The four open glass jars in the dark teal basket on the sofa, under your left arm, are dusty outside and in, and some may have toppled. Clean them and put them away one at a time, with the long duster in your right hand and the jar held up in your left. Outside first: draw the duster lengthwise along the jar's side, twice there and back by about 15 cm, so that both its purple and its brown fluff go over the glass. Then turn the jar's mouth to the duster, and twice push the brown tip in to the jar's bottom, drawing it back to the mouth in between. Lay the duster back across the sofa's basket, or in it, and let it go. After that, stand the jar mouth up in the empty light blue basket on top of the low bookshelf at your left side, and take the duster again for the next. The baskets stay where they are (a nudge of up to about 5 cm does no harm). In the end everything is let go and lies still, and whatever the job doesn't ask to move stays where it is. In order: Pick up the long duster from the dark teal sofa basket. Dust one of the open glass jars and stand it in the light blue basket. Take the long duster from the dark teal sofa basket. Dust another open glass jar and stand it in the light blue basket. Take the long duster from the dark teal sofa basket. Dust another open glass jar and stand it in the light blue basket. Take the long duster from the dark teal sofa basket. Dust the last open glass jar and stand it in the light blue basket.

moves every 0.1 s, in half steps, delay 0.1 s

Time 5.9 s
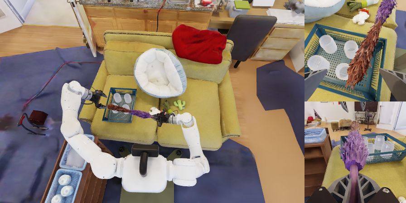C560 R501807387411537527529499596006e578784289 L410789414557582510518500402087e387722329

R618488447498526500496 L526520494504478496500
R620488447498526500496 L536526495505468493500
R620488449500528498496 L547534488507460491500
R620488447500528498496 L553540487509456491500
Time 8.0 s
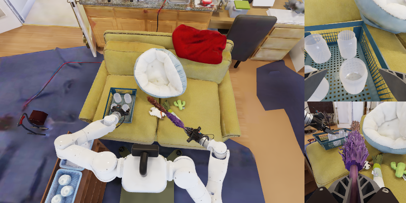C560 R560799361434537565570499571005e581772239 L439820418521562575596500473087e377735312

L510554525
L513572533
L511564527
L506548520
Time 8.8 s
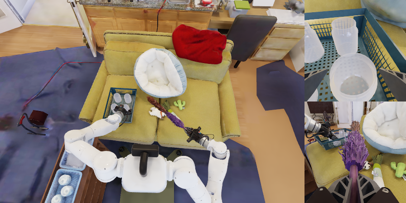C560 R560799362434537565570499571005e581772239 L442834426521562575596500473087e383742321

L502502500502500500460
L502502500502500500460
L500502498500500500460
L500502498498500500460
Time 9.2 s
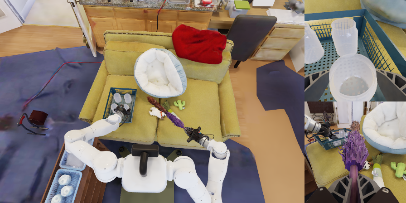C560 R560799362434537565570499571005e581772239 L442834426521561576596500473064e383742321

L500502498498500500460
L500502498500500500460
R483500510 L500486498
R468500519500496500496 L500472498
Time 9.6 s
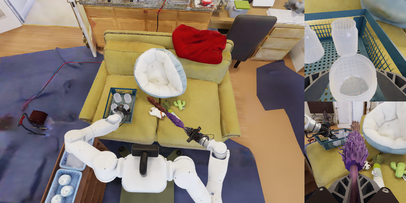C560 R560799362434537565570500571005e581772240 L442834426521562576596500473064e383742321

R433498536500490500496 L494436501505504510490
R412496552500488500496 L490408503510506519490
R387494561502484500496 L484406503519510532490
R378494567504484500496 L482418502522514542490
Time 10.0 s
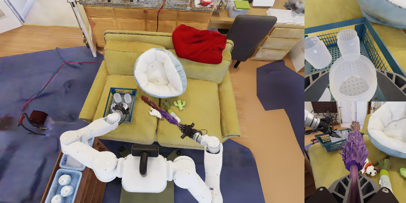C560 R547800370431538561566501575005e583774247 L439823425516561577595512470064e380737318

R370492570504482500496 L479432494520516546490
R372492572502482500496 L479432494522514546490
R374492574502482500496 L477434494522514546490
R374492574502484502496 L479436492520514544490e488496475
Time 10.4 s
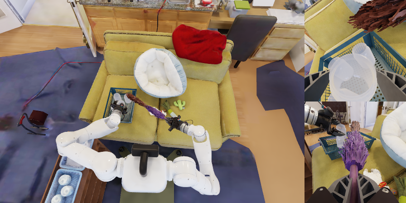C560 R522801383424538553557500582005e584780266 L434809424505552585580548465064e378734315

R385490563504486502496e457532600 L479442494518512541490e488498475
R396490550504490502496 L481450494515510535490
R412490530 L488464495512508525490
R425492517 L492472499510506517490
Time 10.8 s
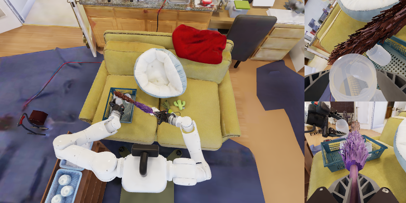C560 R500801394420537547551500586005e578786283 L430799423499543590560572466064e376733311

R443492509 L496484500505502508490
R452492506 L500492500
R472494505 L500494500
R488494501 L500494502
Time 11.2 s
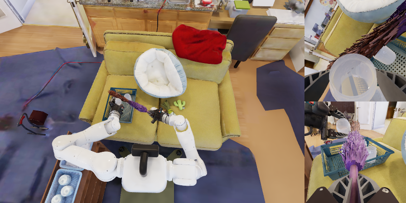C560 R489800396420537547551500586005e573788288 L429797422499540592556576467064e375732310

R498494502 L500494502
R498494502 L502494502
R498494502 L502494502
R500494502 L502494502
R500494502 L502494502
R500496502 L502494502
R500496502 L502496502
R500496502 L502496502
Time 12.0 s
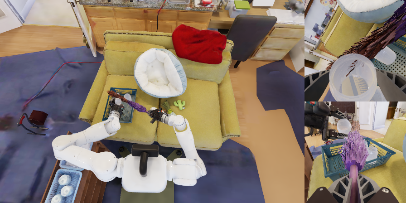C560 R489800396420537547550500586005e572788288 L429797422498540592556576468064e375732310

R500496502
R500496502
R500496502
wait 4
R495500494
R493500489
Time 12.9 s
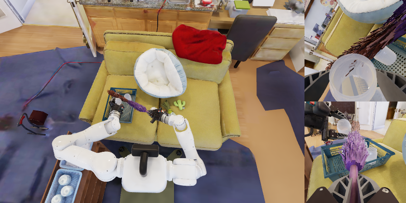C560 R489799396420537547550499586005e572788288 L429796422499540592556576468064e375732310

R495502490
R497504494
R498504496
R498504496
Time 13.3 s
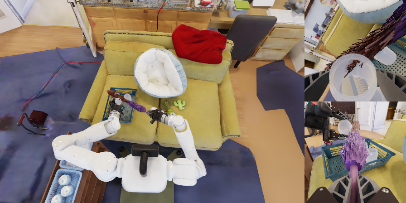C560 R488799395420536547551499586005e571789288 L429796422499540592556576468064e375732310

R498504496
R498504498
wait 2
R487502507
R473502515
R447498531
R426496543
R405494557
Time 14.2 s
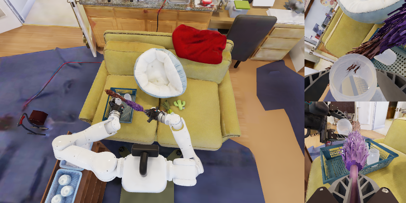C560 R481800399420537547551500586005e567789293 L429796422499540592556576468064e375732310

R394494566
R401494561
R413494554
R437494538
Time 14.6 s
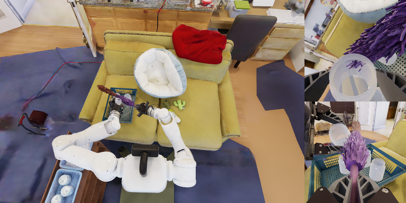C560 R461800411420537547551500586005e554789306 L429796423498540592556577468064e375732310

R456494524
R488494503
R515494487
R549496465
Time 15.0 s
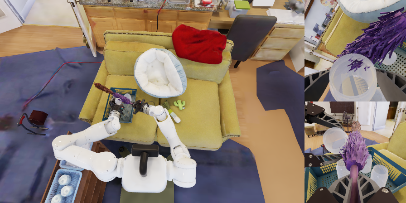C560 R455800415420537548551499586005e550788310 L429796423498540592556577468064e375732310

R572500451
R591502439
R602502434
R599502439
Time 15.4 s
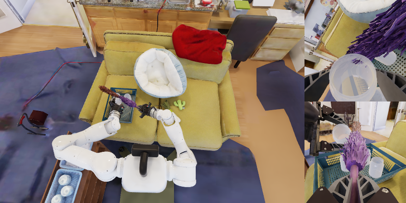C560 R470799405420536547550499586005e560789300 L429796423499540592556576468064e375732310

R589502446
R565502462
R544502474
R510500495
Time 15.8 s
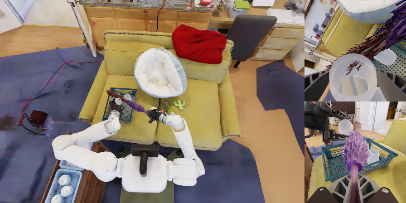C560 R486800396420537547550499586005e570789289 L429796422499540592556576468064e375732310

R483500512
R449498533e457510540
R426496547
R405494559
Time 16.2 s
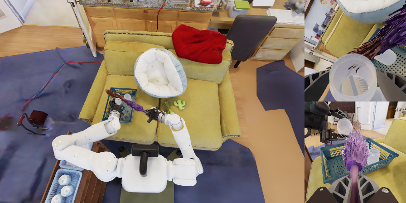C560 R480800399420537547551500586005e566790292 L429796422499540592556576468064e375732310

R396494566
R401494561
R413494556
R437494540
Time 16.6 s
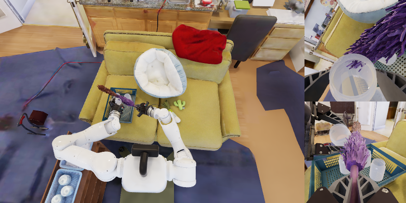C560 R461800411420537547551500586005e553789305 L429796422499540592556576468064e375732310

R456494526
R490494503
R517496486
R553498465
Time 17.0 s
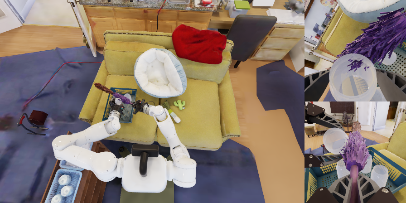C560 R455800415420537548551499586005e549788309 L429796422499540592556577468064e375732310

R576500449
R597500437
R606502432
R614504431
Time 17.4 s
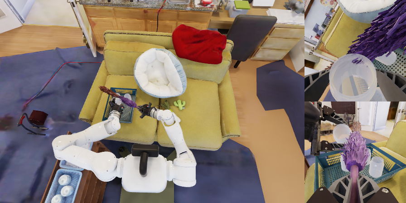C560 R471799405419536547550499587005e560790299 L429796422499540592556576468064e375732310

R616504431
R619502435 L500500500503500508490
R619504437 L500502500507500513490
R619504437e549476417 L500506498515500527490
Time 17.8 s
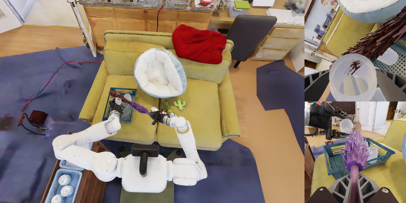C560 R494799391419536547550499586005e574788282 L429796423497538593553579469064e376733311

R619504437e541472420 L498512496520500538490
R619504439 L503516494524500544490
R621504439 L501520494524500548490
R584502428 L503522494522500546490
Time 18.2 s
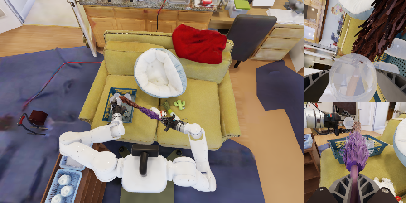C560 R517799378419536547550499587005e582782266 L429795423489519598529595485064e380738317

R546496415 L501520494522500544490
R513494426 L502516496515500531490
R503496449 L498516496508500521490
R500498476 L498506498505500512490
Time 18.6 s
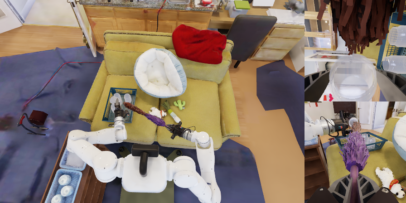C560 R525798364420537547550499586005e584777251 L430797423486502599504600499064e386746323

R501498494 L498506496e499510492
L498504496e497506492
L494506497
L496504498
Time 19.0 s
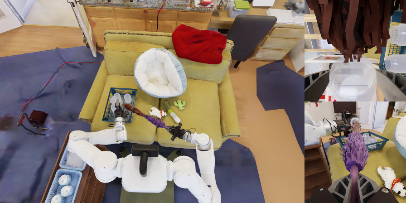C560 R525798362420537547550500586005e583776249 L430797423487499599501600501064e386747322

L496504498
L496504498
L496504498
L496504498
L496504498
L496502498
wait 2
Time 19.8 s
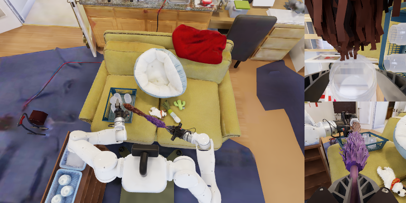C560 R525798362420537547550499586005e583776249 L429798422486500599500600500064e386747322

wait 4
R486498505
R473494511
R444494525
R425496539
R414494544
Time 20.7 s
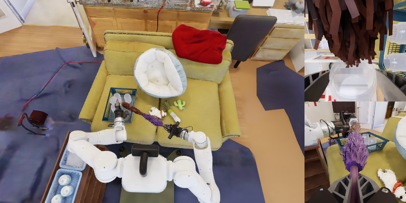C560 R519798366420537548551500586005e582778253 L429798422486500599500600500064e386747322

R410494546
R418494546
R427494539
R448496529
